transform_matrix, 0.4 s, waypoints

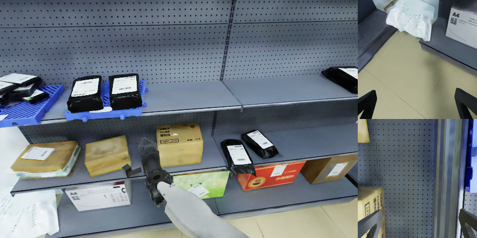R 640 -248 -101, 94 -35 -1, 1 0 100, 89. L 596 282 -327, 78 8 -62, -1 -99 -14, 90. Base. Head -44 37. Camera 176 7 423, 58 -55 -60, -69 -72 0
right matrix: 0.353 0.006 0.936 0.640 0.936 -0.001 -0.353 -0.248 -0.001 1.000 -0.006 -0.101; gripper: 0.089
left matrix: 0.622 -0.011 0.783 0.596 -0.116 -0.990 0.079 0.282 0.774 -0.139 -0.618 -0.327; gripper: 0.090
base: 0.000 0.000 0.000
head: -0.763 0.646

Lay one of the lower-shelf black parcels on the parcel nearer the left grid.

right matrix: 0.354 0.010 0.935 0.640 0.935 -0.003 -0.354 -0.248 -0.001 1.000 -0.010 -0.131; gripper: 0.090
left matrix: 0.623 -0.011 0.782 0.596 -0.116 -0.990 0.079 0.282 0.773 -0.139 -0.618 -0.357
base: 0.000 0.000 -0.001
head: -0.757 0.646
